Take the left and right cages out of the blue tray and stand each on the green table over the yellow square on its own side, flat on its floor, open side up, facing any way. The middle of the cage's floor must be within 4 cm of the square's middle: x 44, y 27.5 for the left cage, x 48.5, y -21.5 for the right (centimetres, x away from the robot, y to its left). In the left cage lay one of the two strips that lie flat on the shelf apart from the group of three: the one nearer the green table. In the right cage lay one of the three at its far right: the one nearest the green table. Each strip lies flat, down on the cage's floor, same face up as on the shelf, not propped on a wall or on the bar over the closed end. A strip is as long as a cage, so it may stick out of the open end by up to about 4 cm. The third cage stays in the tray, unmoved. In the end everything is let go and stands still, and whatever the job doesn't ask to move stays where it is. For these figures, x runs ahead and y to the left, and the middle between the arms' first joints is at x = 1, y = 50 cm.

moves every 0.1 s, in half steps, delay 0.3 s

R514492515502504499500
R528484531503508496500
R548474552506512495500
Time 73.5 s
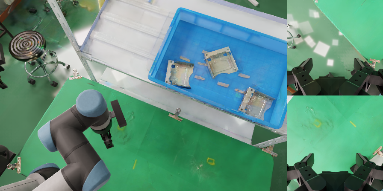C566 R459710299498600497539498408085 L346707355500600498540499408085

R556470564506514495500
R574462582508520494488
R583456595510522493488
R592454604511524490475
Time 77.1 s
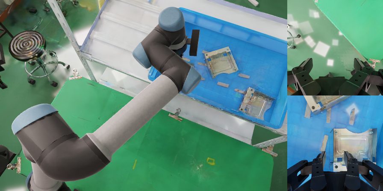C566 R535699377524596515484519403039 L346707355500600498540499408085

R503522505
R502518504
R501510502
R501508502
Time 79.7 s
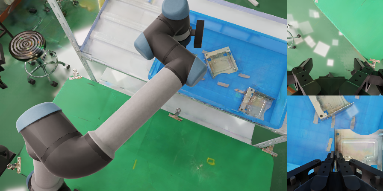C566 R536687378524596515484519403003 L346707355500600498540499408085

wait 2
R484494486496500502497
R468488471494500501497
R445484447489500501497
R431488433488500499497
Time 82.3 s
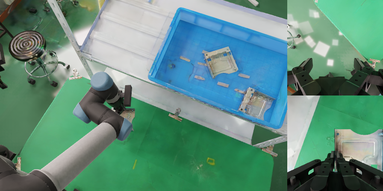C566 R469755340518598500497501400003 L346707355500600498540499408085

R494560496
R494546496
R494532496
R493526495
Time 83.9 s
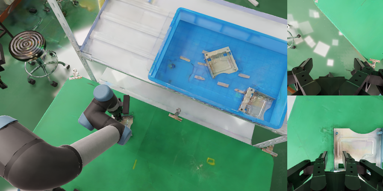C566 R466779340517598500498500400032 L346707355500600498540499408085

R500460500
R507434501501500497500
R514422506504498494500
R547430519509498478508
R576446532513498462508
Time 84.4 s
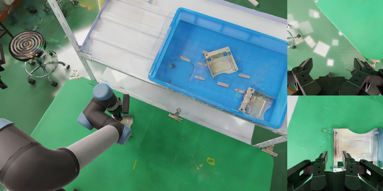C566 R466776340517599499498499400032 L346707355500600498540499408085

R597478539515498453514
R597500539515498454507
R597522539515498457510
R596528540513500458500
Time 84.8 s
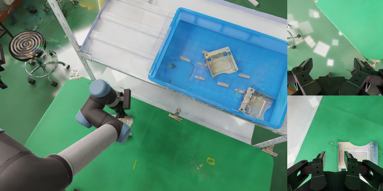C566 R475765344532595505500505400039 L346707355500600498540499408085

R604532547510500457500
R613530553510502457500
R622528562507502461500
R624528566505506464500
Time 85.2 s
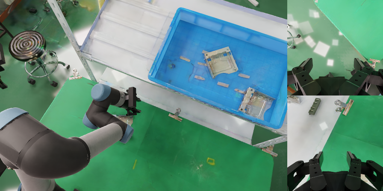C566 R492768351556582513503513401049 L346707355500600498540499408085

R620534566503508474500
R614540560501512479500
R607544554496514493500
R604546551495516498500
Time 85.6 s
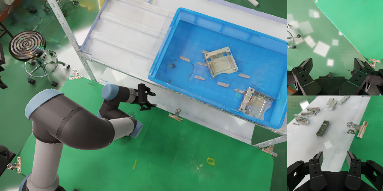C566 R513773362574565515505517402049 L346707355500600498540499408085

R604550551492520506500
R609552553491522509500
R610552555489524514500
R606550552488524517500
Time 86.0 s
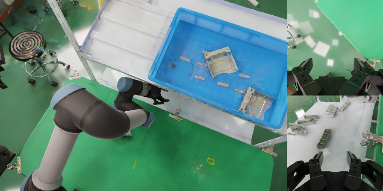C566 R532781373578562507497515401049 L346707355500600498540499408085

R598548550488524517500
R595546547490524516500
R576538536493518512500
R561530528494514510500
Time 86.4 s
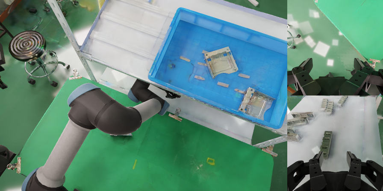C566 R550790383572568492482507402049 L346707355500600498540499408085

R532516511496508504500
R518508505
R504502496
R504502498
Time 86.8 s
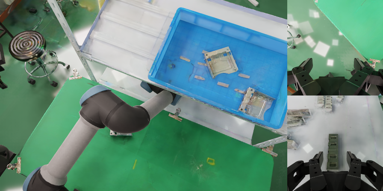C566 R563797390566573481472500404049 L346707355500600498540499408085

R503502496
R503502496
hold
hold
hold
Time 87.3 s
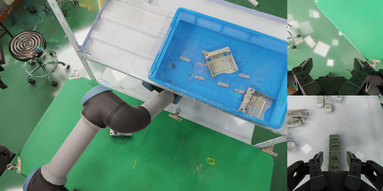C566 R564797390565573480470500405049 L346707355500600498540499408085

R512510496504500512500
R524520495507498523500
R534526492509498531500
R535524494510498533500
R532526493511498530500
R530530494511498530500
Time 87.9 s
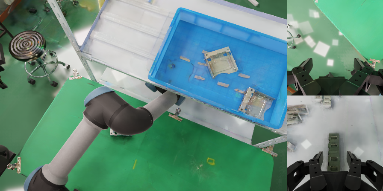C566 R566800389558579482471499404049 L346707355500600498540499408085

R514528497507498519500
R503526501503498510500
R493520504
R493516504
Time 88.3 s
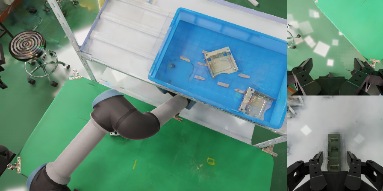C566 R572805387543589487472500404049 L346707355500600498540499408085

R494508505
R496504504
R496502504501500502460
R496500504501500502460
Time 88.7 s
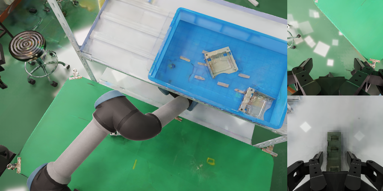C566 R572808387541591488472500404049 L346707355500600498540499408085

R497500504501500502460
R499498503500500500466
R499498503500500500472
R498500501500500500472
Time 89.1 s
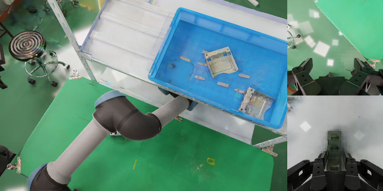C566 R571809388540591488472500404031 L346707355500600498540499408085

R498500501500500500472
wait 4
R499478498
R498458496501498497490
R483442488509496487490
R470440479518492478490
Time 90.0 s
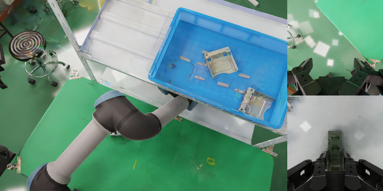C566 R571809388540591488472500404029 L346707355500600498540499408085

R448444472522490471490
R442446473522490471490
R429450473522490471490
R424452473524492472490
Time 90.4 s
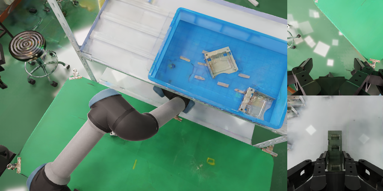C566 R567801385548588495475508403029 L346707355500600498540499408085

R417450467522490473490
R413448463523490475490
R412442457521490479490
R411438455521492483490
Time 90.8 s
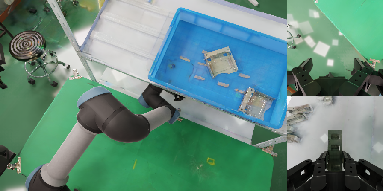C566 R554794380562578510484525405029 L346707355500600498540499408085

R408428449517492489490
R405422447515492495490
R400420442508492503490
R401424440503492505490
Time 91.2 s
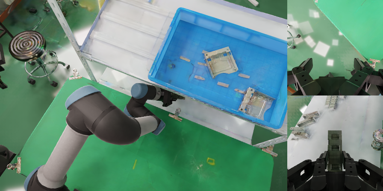C566 R538785372570568522493538408029 L346707355500600498540499408085

R395436432495494512490
R392446426489494514490
R383458422480494519490
R380466419475492521490
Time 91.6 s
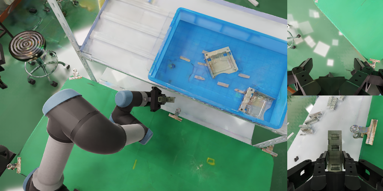C566 R521772361568568528496542409029 L346707355500600498540499408085

R379478417469492522490
R381486416467494523490
R381500418464494522490
R382510420464494522490
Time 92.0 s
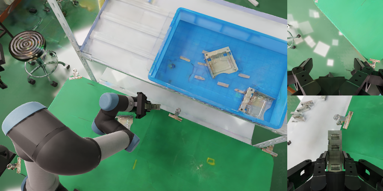C566 R500766347558579521496529404029 L346707355500600498540499408085

R408516436470494517490
R432516453479496512490
R469510477491498504490
R486504489
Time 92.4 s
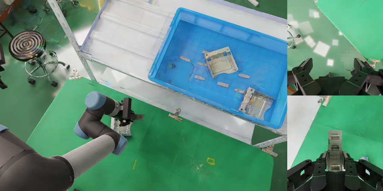C566 R479766333545589505497507400029 L346707355500600498540499408085

hold
hold
hold
hold
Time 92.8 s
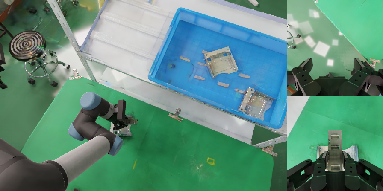C566 R473768329542591499498500400029 L346707355500600498540499408085

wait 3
R511510499
R523522497
R519540497
R506552499
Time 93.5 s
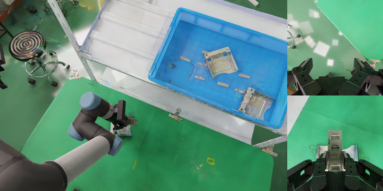C566 R473768329542591499498500400029 L346707355500600498540499408085

R493548499
R491538500
R491522500
R493518499
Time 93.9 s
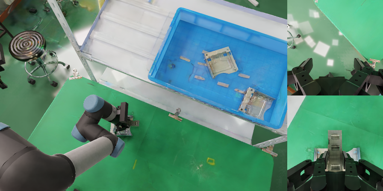C566 R475775328543591500498500400029 L346707355500600498540499408085

R496510497
R499508498
R500504500498500501518
R500504500498500501518
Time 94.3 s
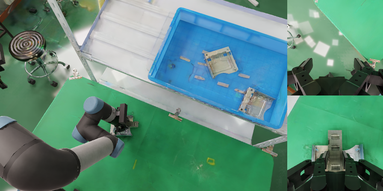C566 R474778328542591500498500400029 L346707355500600498540499408085

R500502500498500501518
R500502500500500500513
hold
hold
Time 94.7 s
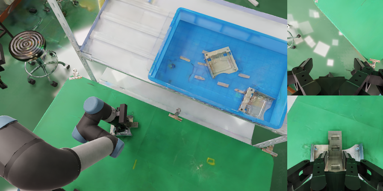C566 R474779328542591499499500400040 L346707355500600498540499408085

hold
hold
R500480500
R500460500
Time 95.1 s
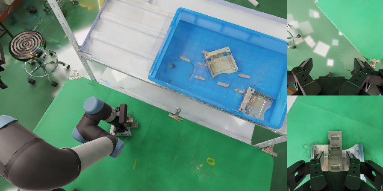C566 R474779328542591499499500400046 L346707355500600498540499408085

R504430500
R509416500
R530392497502504499500
R546380493504506498500
R569372486505508497500
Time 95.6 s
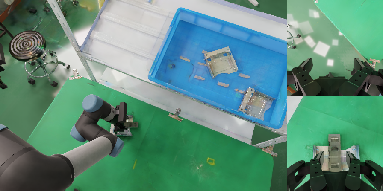C566 R474772328542591499499499400046 L346707355500600498540499408085

R579372483505508497500
R590376480507510496494
R593380481507510496494
R599384480507512496492
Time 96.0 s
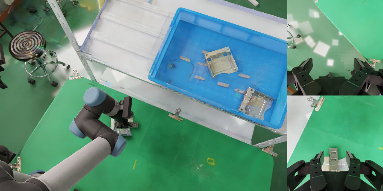C566 R482751326543590499495501400046 L346707355500600498540499408085

R602386481507512496500
R606390479507512496500
R606392479507512496500
R609394482507512496500
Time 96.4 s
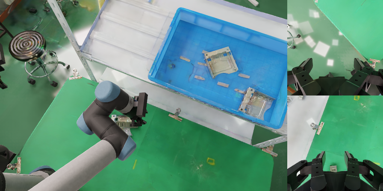C566 R499730323544590499488505401039 L346707355500600498540499408085

R611396485507512496500
R617404489507512496500
R619408492505512497500
R626420502505514497500
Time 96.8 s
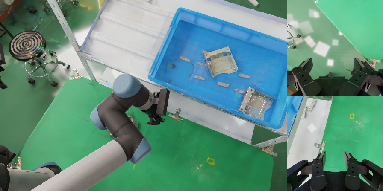C566 R519711319546589499481509402038 L346707355500600498540499408085

R630428510505514497500
R639446523505514497500
R638456532504512496500
R641474542503512496500
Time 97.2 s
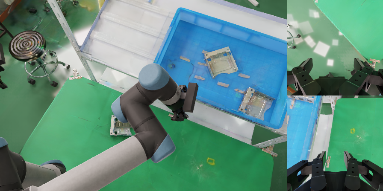C566 R540695319548588498473513404038 L346707355500600498540499408085

R640482544504514498500
R642492548504514498500
R642496548504514498500
R638506550503512496500
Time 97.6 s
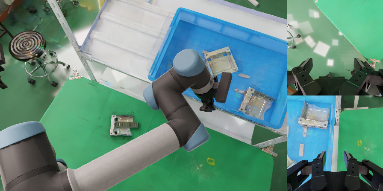C566 R565688325550587497466516407038 L346707355500600498540499408085

R636510549504512498500
R606512539504510498500
R580510527502508499500
R537506511
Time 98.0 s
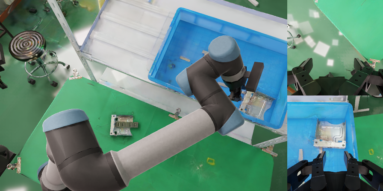C566 R590687334551586495459518410038 L346707355500600498540499408085

R517504503
R500502496
hold
hold
